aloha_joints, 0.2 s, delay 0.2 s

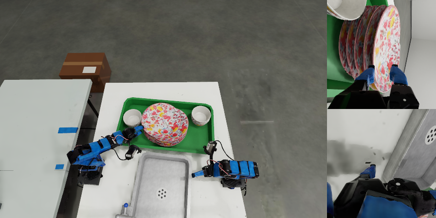R joints 3 -105 93 71 23, -2 -187 51, 0 52 -85, -33 80 49, 116. L joints -39 -26 59 -9 4, 167 110 132, 57 -72 -39, 27 -28 92, 30. Camera -199 -33 934, 53 4 -85, 5 -100 -1
[-0.689, -0.455, 1.035, -0.163, 0.074, 0.26, 0.053, -1.826, 1.617, 1.239, 0.398, 1.00]

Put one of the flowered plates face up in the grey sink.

[-0.696, -0.397, 1.009, -0.182, 0.062, 0.26, 0.053, -1.826, 1.617, 1.239, 0.398, 1.00]
